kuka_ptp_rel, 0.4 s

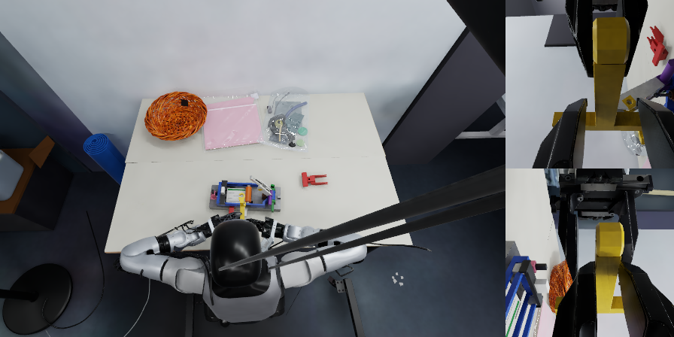R joints -40 -83 70 -42 -37 -4 -23, 179 -8 170, 30 95 0, -2 1 100, 14. L joints -49 82 -77 -40 36 -2 33, 203 13 166, 36 -93 0, -1 0 -100, 31. Camera -104 -33 1046, 49 -1 -87, -5 -100 -2

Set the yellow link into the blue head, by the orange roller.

R: GRIP(0.0)
L: PTP_REL {A1 -0.94, A2 -3.30, A3 0.17, A4 0.21, A5 -0.36, A6 1.86, A7 -2.64}
L: GRIP(30.5)
